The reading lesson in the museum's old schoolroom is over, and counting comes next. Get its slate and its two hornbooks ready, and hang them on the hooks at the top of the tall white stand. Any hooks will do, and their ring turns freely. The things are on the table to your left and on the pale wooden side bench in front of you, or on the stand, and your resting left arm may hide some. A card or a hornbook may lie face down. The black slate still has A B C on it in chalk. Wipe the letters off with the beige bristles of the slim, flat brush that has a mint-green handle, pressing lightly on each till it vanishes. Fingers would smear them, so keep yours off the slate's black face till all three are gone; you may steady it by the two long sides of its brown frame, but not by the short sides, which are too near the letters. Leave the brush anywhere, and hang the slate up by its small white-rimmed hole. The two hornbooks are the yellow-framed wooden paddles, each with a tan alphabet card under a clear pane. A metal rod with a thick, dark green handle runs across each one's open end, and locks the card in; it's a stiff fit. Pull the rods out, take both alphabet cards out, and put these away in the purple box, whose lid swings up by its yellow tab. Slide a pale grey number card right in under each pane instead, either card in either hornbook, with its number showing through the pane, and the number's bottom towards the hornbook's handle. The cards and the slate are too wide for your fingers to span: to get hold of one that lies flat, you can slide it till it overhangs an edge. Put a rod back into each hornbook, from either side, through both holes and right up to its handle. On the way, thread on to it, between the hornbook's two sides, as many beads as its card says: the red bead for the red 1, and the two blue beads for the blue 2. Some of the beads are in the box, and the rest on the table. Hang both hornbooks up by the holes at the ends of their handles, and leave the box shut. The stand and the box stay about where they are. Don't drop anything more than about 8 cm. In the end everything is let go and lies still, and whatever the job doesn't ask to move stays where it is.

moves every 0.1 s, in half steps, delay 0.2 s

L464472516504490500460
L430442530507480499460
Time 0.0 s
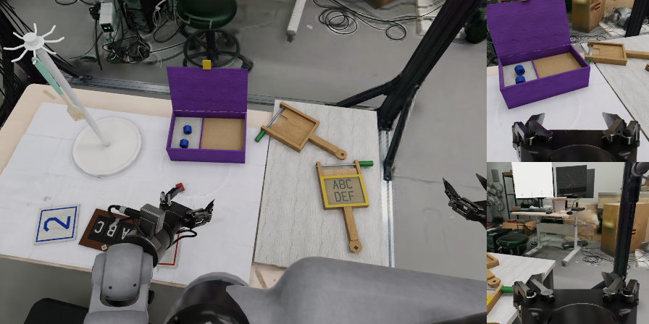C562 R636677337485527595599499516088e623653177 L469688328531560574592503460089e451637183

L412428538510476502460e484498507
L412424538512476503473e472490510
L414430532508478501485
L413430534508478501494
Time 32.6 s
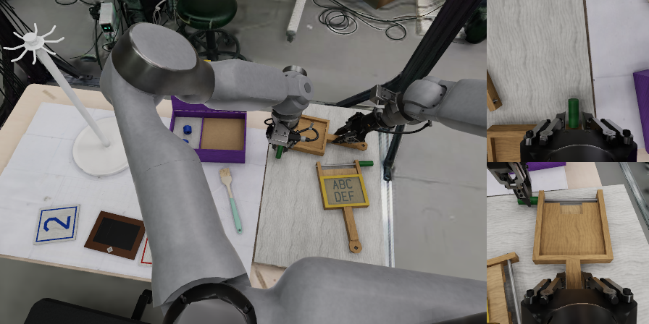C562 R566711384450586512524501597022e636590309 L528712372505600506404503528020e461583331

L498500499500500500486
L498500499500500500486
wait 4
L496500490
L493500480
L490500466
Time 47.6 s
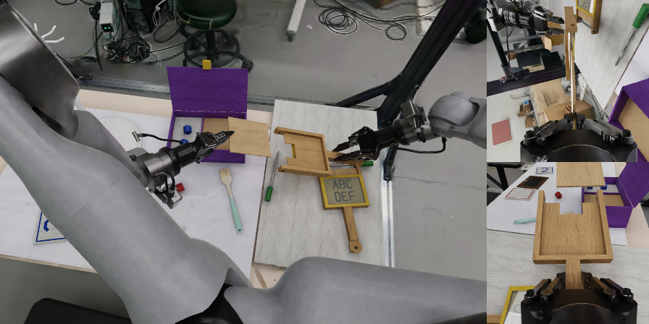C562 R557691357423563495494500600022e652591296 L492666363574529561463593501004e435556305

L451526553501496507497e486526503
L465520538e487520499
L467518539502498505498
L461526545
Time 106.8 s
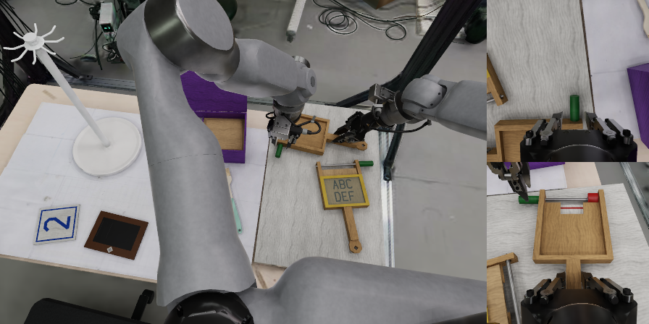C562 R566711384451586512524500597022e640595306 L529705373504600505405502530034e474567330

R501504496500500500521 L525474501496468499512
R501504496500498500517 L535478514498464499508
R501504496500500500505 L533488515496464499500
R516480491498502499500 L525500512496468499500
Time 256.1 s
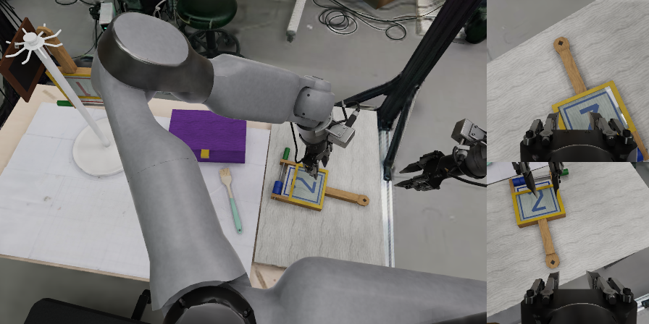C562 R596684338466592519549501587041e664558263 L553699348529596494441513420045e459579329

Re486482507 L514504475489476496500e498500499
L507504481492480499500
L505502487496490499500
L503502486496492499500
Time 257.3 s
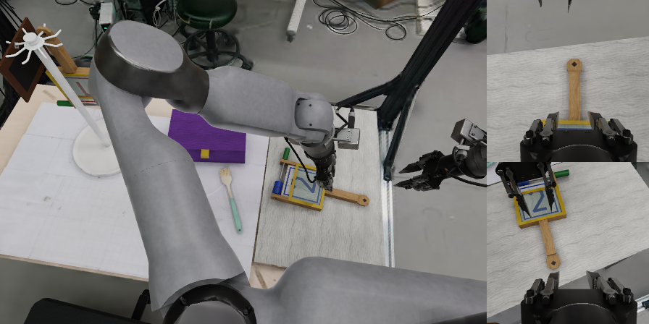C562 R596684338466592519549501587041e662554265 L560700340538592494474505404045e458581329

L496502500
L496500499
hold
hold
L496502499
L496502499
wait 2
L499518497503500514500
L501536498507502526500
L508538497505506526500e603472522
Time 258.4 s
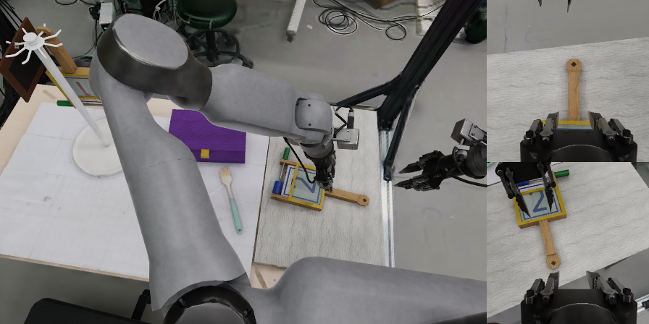C562 R596684338466592519549501587041e662554265 L559701340536593494474504404045e461578330

L505532498504504521500e598466513
L498526510508502518500
L498518506504502512500
L501516503e543484500
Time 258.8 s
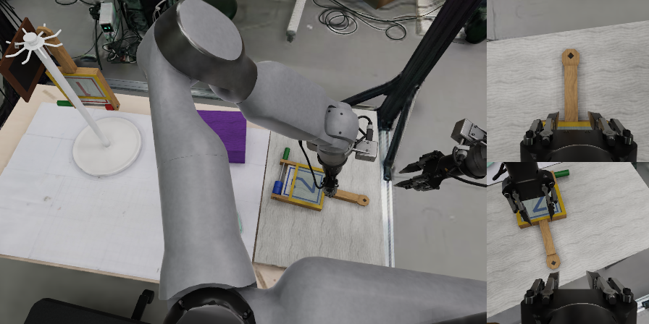C562 R596684338466592519549501587041e662554265 L560708339520598497471503404045e478575333

L500516500e539480499
L495514507
L498512506501500503500
L502514501
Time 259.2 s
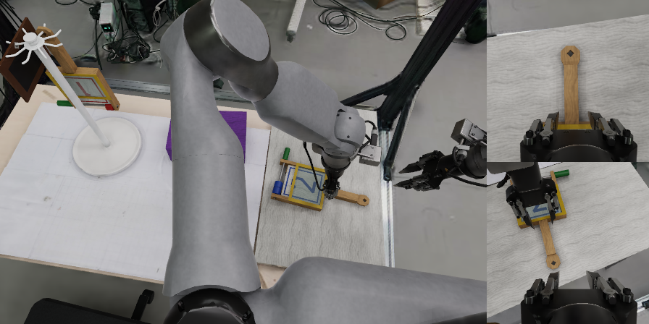C562 R596684338466592519549501587041e662554265 L561711339517599498470503405045e486572334

L501514498501500503500e523498501
L498510499e522494498
L497502503501500503460
L498500506500498500460
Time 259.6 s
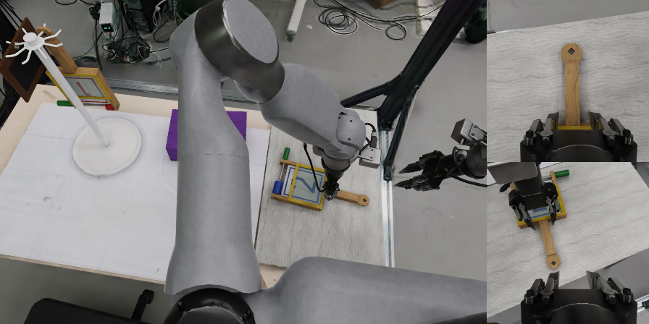C562 R596684338466592519549501587041e662554265 L561713338515599498470503405045e489573334

L499500502500500500468
L499500502500500500479
L499500502500500500479
L499500502500500500479
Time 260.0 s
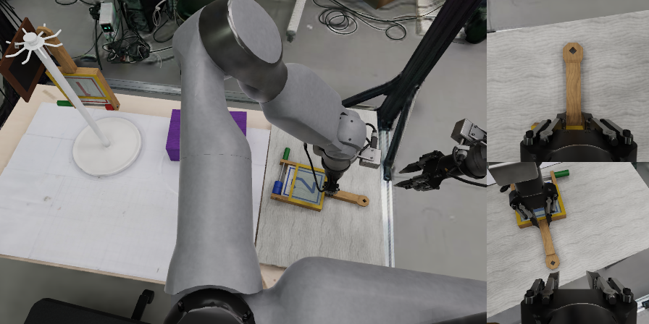C562 R596684338466592519549501587041e662554265 L561713339515599498470503405022e489571333

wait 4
L500454500
L500406500
L492382503503496499490
L480384503501494496490e463402453
L450402501501488496490e447404444
L425416509503484497490
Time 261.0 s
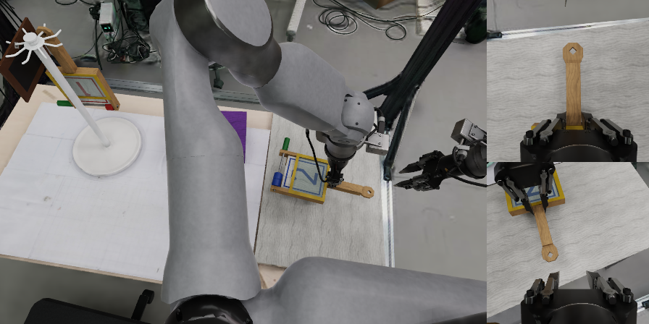C562 R596684338466592519549501587041e662554265 L559696339515599498472502404022e483560328

L408430504501480496490
L404438503500476494490e420432425
L402442502500476494490e433430415
L396442508501476496490
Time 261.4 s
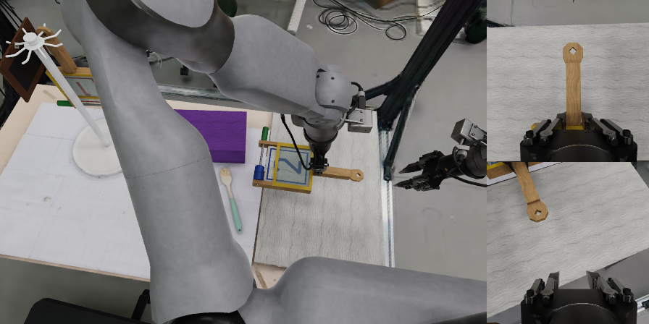C562 R596684338466592519549501587041e662554265 L544679340519598501485504401022e468545316

L399442505502476494490
L401442506502476494490e434460402
L404440503500476494490e451456396
L400440507501476496490
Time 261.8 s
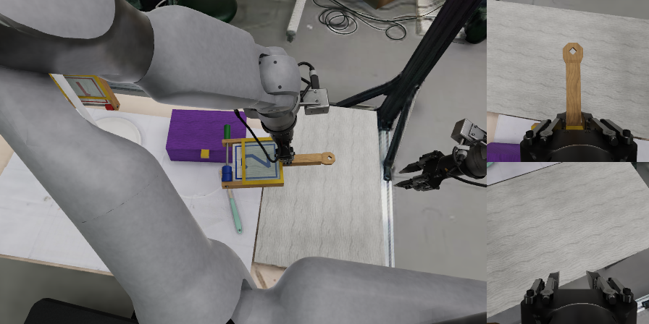C562 R596684338466592519549501587041e662554265 L523668342522597505502505400022e451535299

L416450505504478495490
L432458503504480495490
L439462497501482496490e494474424
L461476500503488497490e519468452
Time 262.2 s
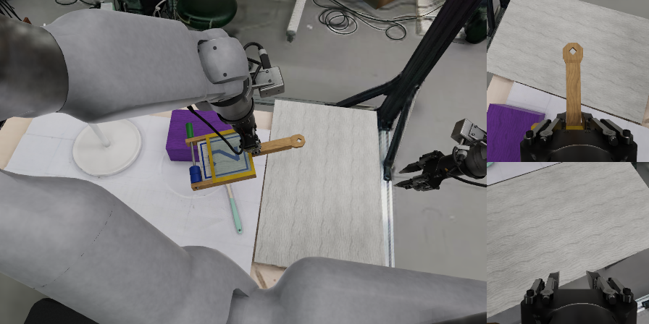C562 R596684338466592519549501587041e662554265 L504657342525596510519506402022e441530280

L455476499504486500490
L445470493503482497490
L437464496504478495490
L460476497503486497490e510484452
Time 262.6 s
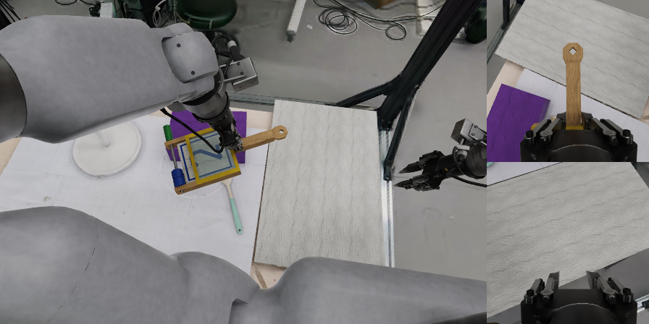C562 R596684338466592519549501587041e662554265 L494651342525596515529507405022e440526268

L461476495503486497490e519480452
L445472491503480497490
L436466492506476496490
L460476493503486497490
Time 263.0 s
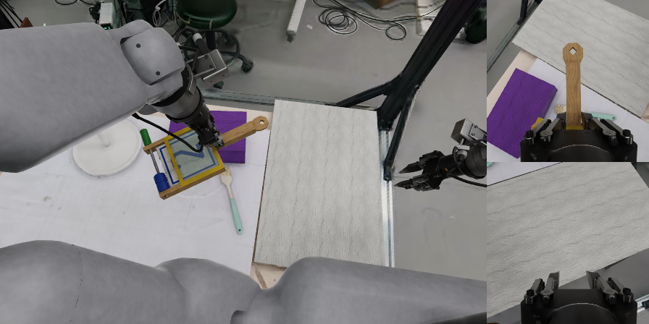C562 R596684338466592519549501587041e662554265 L483645341526594520541508409022e440524255

L461476491506484496490
L446470489508478497490e522490435
L442468490508476497490e530488435
L441470485508474497490
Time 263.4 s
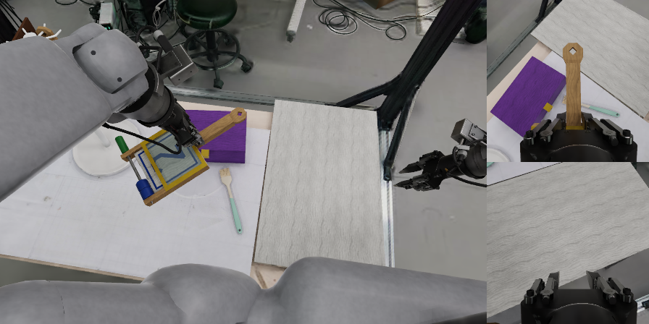C562 R596683338466592519549501587041e662554265 L473640339525593527553510416022e440524243

L440470483509472495490
L450474484509476495490
L448474484509476495490
L443472481509472495490e535500441
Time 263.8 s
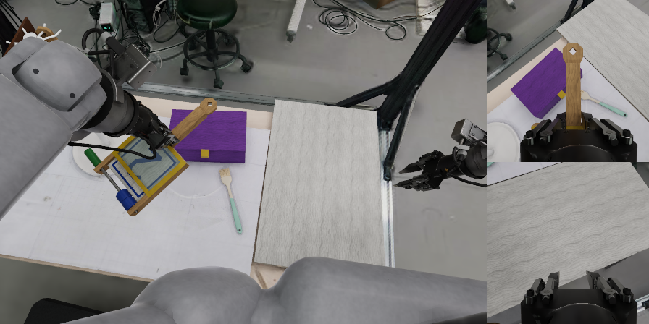C562 R596683338466592519549501587041e662554265 L461634336522590537568513428022e445524229

L452476485508476497490e534498453
L451480487510478496490
L443478486514474493490
L451480489511478494490
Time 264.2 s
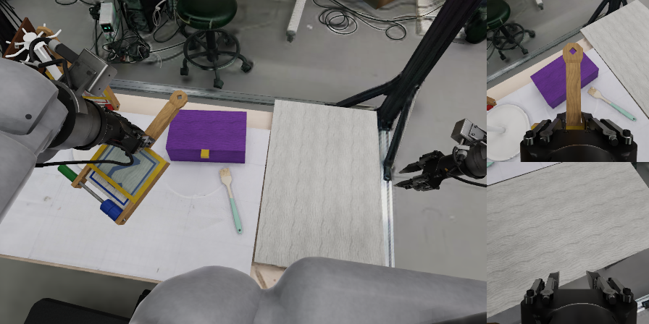C562 R596683338466592519549501587041e662554265 L450629333518587546580515441022e450524218

L450484491513480494490
L438482493518478492490
L449486493514482493490
L446488496516482493490
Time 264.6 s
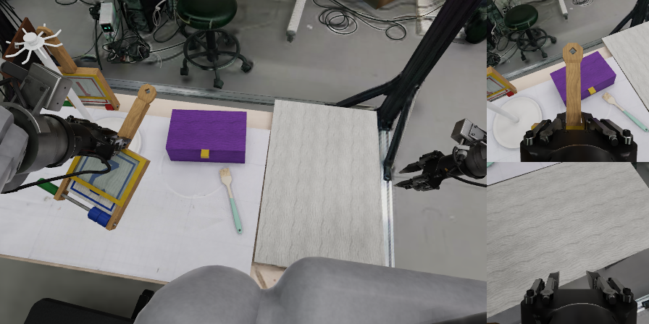C562 R596683338466592519549501587041e662554265 L439625330514582556588516456022e452528209

L434488499521480491490
L445492497516482491490
L445498504519486490490
L436502509526486489490
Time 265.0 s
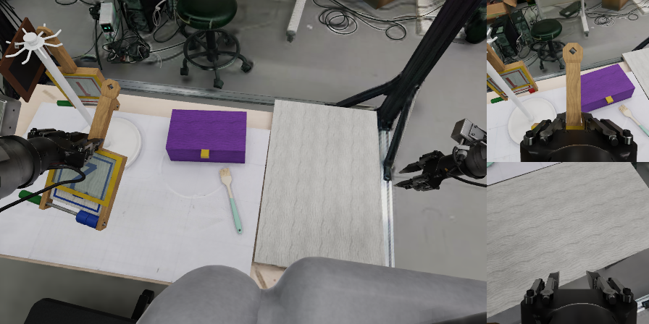C562 R596683338466592519549501587041e662554265 L428623329510574567594515470022e451533202

L445504504518486492490
L448506507521490491490
L440508515530492490490
L447512509521492491490
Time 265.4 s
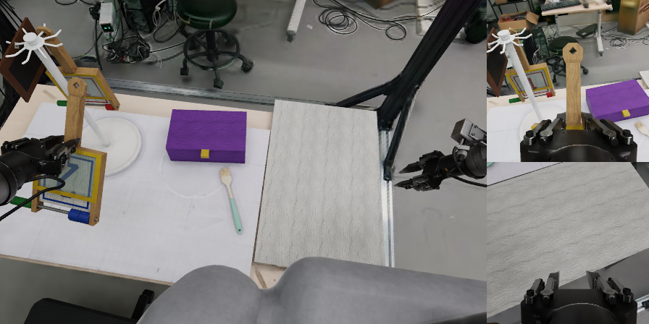C562 R596683338466592519549501587041e662554265 L417624330508562578597513480022e447540197

L451514510521494491490
L441514519530494490490
L452516511521494491490
L450514512520494493490
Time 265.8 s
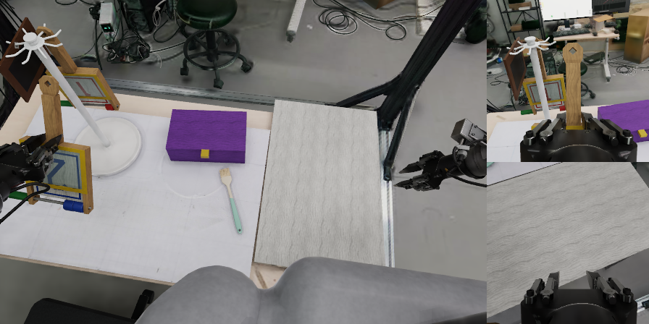C562 R596683338466592519549501587041e662554265 L406626333508546588599510486022e438550195

L441512519529494492490
L452516513521494491490
L465514523514496493490
L472506538515496495490
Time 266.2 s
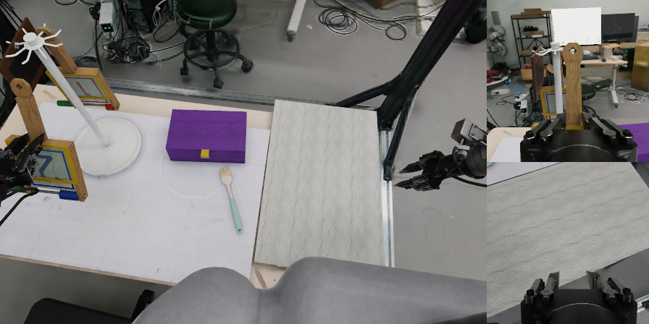C562 R596683338466592519549501587041e662554265 L396630336507530595599506491022e429562196

L475508540515496495490
L484504524510498497490
L491502522e484504519
L495500524e487498521
